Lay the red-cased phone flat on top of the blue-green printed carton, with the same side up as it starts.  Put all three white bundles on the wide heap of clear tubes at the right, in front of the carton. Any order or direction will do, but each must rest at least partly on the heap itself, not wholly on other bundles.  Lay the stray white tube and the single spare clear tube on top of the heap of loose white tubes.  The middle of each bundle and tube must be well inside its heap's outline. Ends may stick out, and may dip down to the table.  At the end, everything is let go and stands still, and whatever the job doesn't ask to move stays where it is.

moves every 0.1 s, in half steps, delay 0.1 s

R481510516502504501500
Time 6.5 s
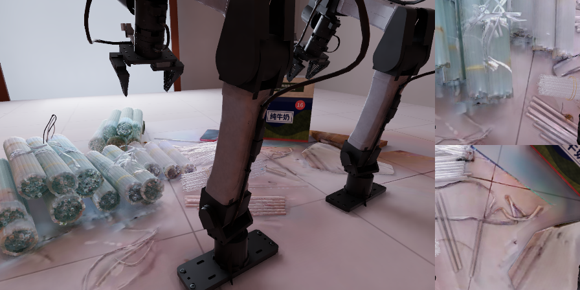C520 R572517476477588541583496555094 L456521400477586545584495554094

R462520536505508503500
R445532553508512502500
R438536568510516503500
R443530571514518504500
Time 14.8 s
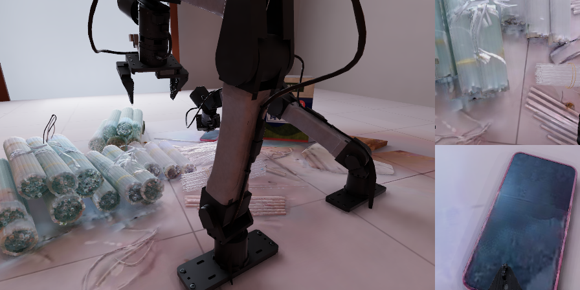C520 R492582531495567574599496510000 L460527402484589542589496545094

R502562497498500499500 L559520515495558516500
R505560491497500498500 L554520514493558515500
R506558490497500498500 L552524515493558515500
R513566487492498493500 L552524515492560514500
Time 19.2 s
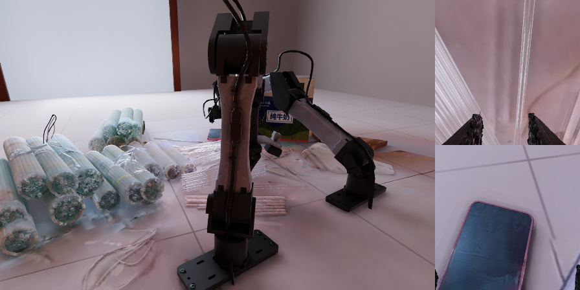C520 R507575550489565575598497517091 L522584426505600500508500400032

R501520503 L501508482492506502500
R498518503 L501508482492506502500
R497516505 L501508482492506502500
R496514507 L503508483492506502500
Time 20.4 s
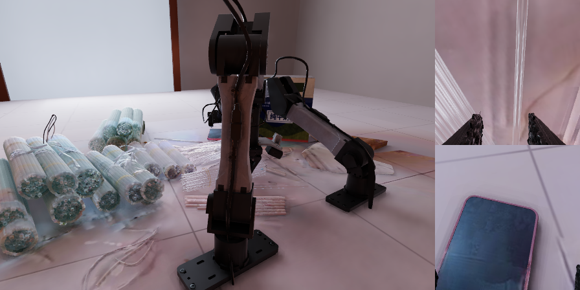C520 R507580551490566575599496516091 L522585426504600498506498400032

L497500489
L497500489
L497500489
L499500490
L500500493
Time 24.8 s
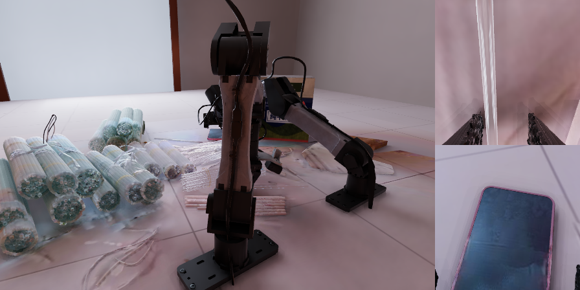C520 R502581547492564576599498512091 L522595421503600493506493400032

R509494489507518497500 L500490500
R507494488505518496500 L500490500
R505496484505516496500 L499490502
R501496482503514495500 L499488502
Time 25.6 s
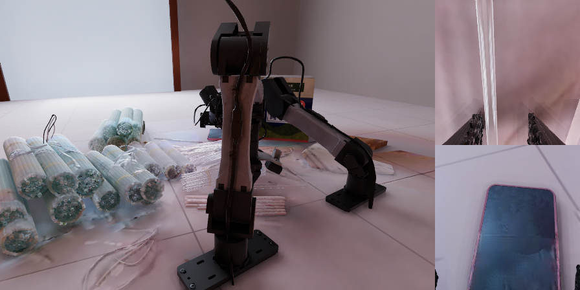C520 R500580543498561579600500503091 L522595421503600493506493400032

R512502496501506491500 L499488502
R512502496501506491500 L500490500
R514502497500506493500 L499490502
R511502497500506493500 L499488502
R511502497500506493500 L499488502
R511502497500506493500 L499490502
R512504496500506493500 L499488502
R512508496500506493500 L499488502
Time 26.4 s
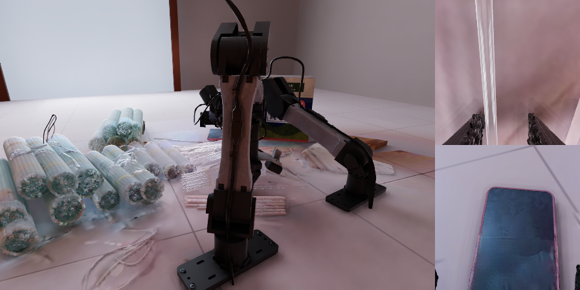C520 R500579543498561579600500503091 L522595421503600493506493400032

R510508495500504493500 L499488502
R509508496500504493500 L499490502
R508508495500504493500 L499490502
R508508495500504493500 L500490504
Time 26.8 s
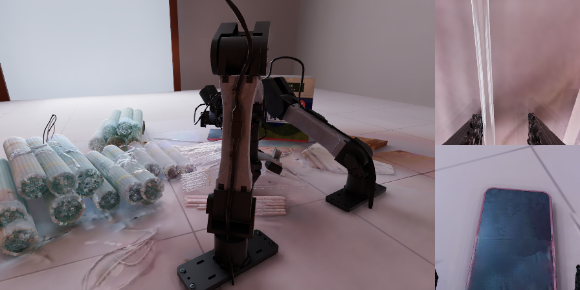C520 R500579543499561579600499502091 L522595420503600492506492401032

R508508495500504493500 L500490507
R508508495499502495500 L502490508
R508510495499502495500 L501490510
R506510494497502493500 L503490511
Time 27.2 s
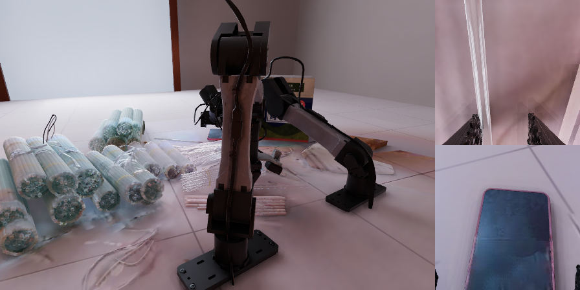C520 R500579544499561580600499501091 L521595420502600490506490401032

R506510494497502493500 L503490514
R506508494499502495500 L503490514505500499500
R505510496499502495500 L503490514505500499500
R506510494499502495500 L502492513505500499500
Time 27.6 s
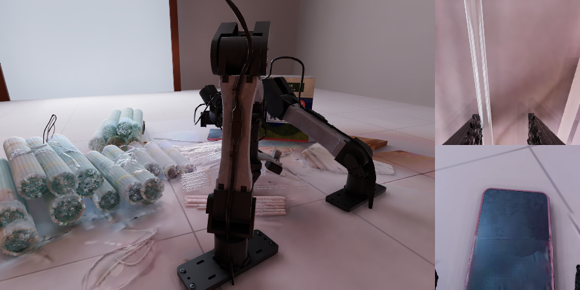C520 R500579543500561579600499501091 L521595420502599490506490401032

R506510494499502495500 L502492513
R506510494499502495500 L502492513
R508516495499502495500 L503492511
R508522495499502495500 L502492513505500499500
R508524495499502495500 L502492513
R507526497 L503492511
R505524499 L502492513
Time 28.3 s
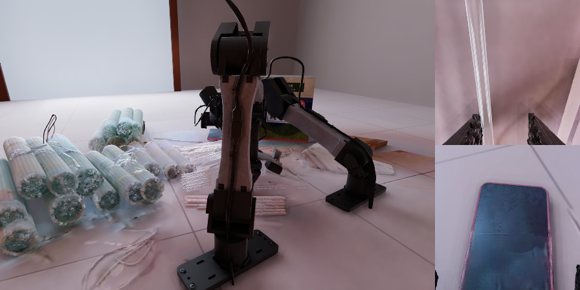C520 R501580543500562579600498501091 L521595420502599490506490401032

R504524500 L502492513
R503524499 L502492513
R502522501 L503492511
R502524501 L503492511
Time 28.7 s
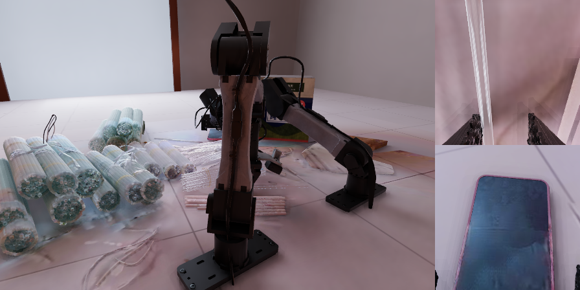C520 R501583543501562578600497501091 L521595420502600490506490401032

R502526501 L503492511
R502530501 L503492511
R503532499 L503492511
R504540498 L503492511
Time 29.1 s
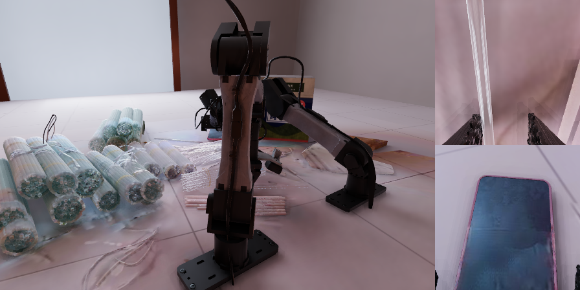C520 R501583543500561579600498501091 L521594420502600490506490401032

R505542499 L503494511
R503540499 L501494510
R503542499 L502496508
R504546498 L501496505
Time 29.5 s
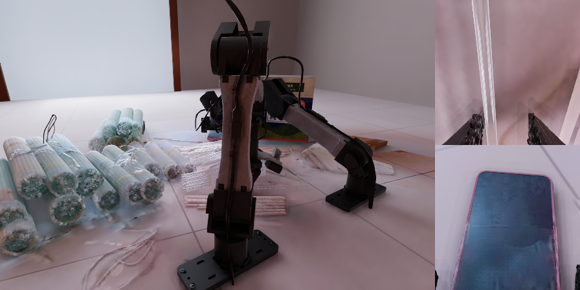C520 R501585543500561579600498501091 L521594420502600491506491401032

R504548498 L501496505
R505548499 L501496505
R505548496 L501496505
R505544496 L501496505
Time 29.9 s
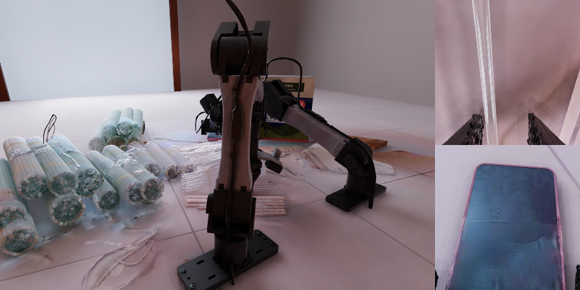C520 R501588543500561579600498501091 L521594420502600491506491401032

R505544496 L501496505
R505544496499502495500 L501496505
R506544494499502495500 L501496505
R507546492497502493500 L501498505
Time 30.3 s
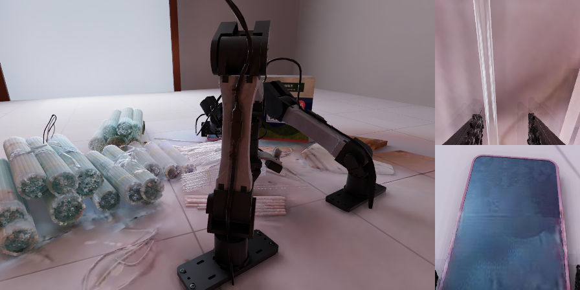C520 R501590543500561579600498501091 L522594420502600491506491401032

R507548492497502493500 L501498505
R508552491495502492500 L501500505
R509558489494502491500 L500500504
R510564487491502492500
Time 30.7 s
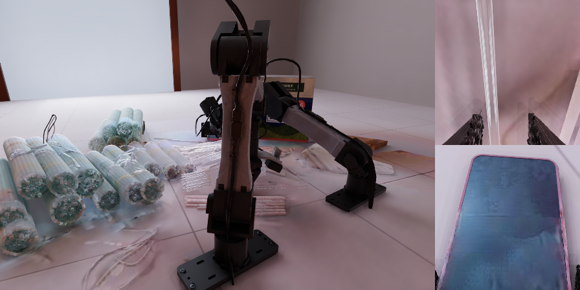C520 R501591543501560580600498501091 L522594421503600492506492400032

R511566486491500492500
R512572484489500491500
R513578482489500491500
R513582482487500490500
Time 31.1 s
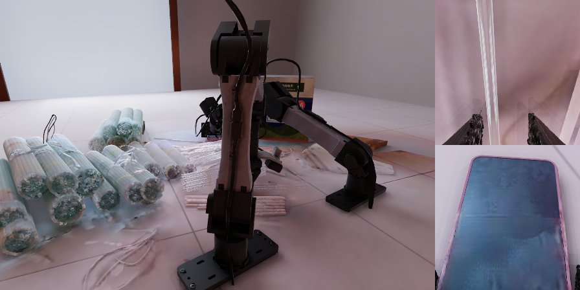C520 R501591543501560580600498500091 L522594421503600492506492400032

R514588481486500489500
R500500500500500500500
hold
hold
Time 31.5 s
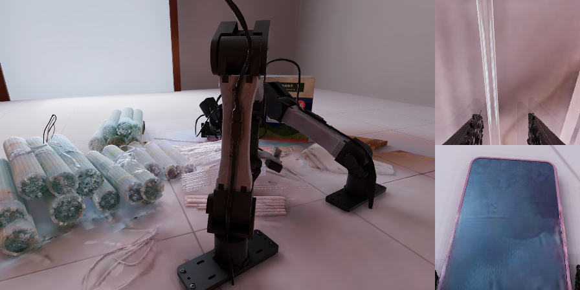C520 R501591543502559581600498500091 L522594421503600492505492400032

hold
hold
hold
R501508498497500498500 L502506504503498499500
R502512497494500499500 L502514508
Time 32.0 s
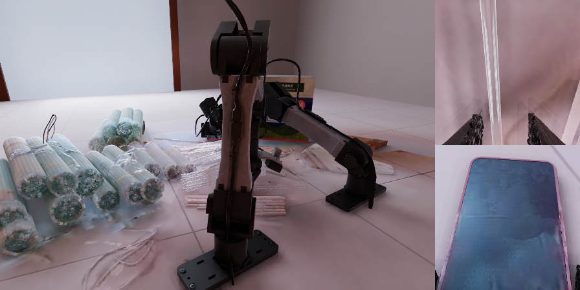C520 R501591543502559581600498500091 L522594421503600493505493400032

R503520495486500496500 L502518508505498499500
R505530491480500495500 L500524507
R506540490476500493500 L500526500
R511554481471500490500 L498528492497498501500
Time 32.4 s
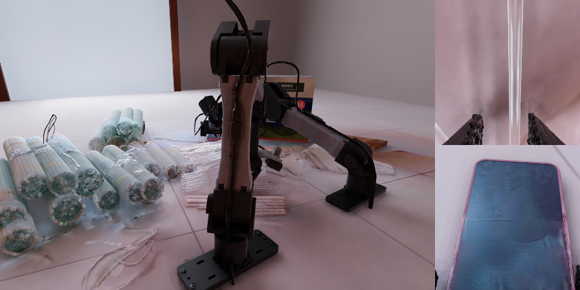C520 R500590543501561579600498500091 L522593425504600498505498400032

R516558482473500491500 L497530486495498501495
R517558480473498491500 L497530482492498502495
R519554481477498491500 L496528479492498502490
R519554484482498491500 L495526481492498502490
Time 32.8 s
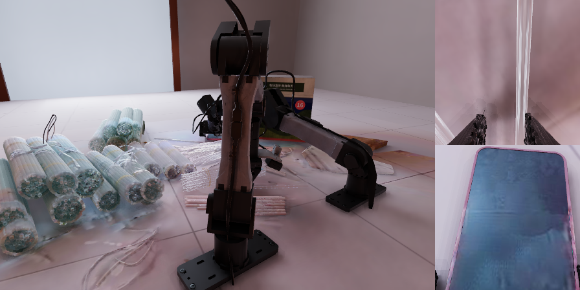C520 R499590543502566575600497500091 L523594426504600500505500400026

R519554484483500490500 L495526481492496502490
R521556485483498490500 L495524481492498502490
R520556486485498491460 L495524481492498502492
R520558486485498491460 L495522481492496502494
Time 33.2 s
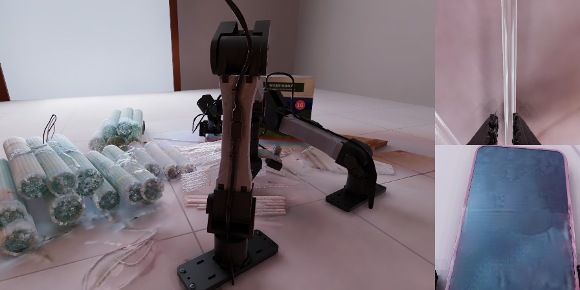C520 R499590543502567574600498500086 L523594426504600500505500400011

R521558485485498491460 L495522481492498502495
R521560485485498491460 L495522481492498502495
R519540484485498491460 L495520481492498502500
R520520482485498491490 L496522479490498501500
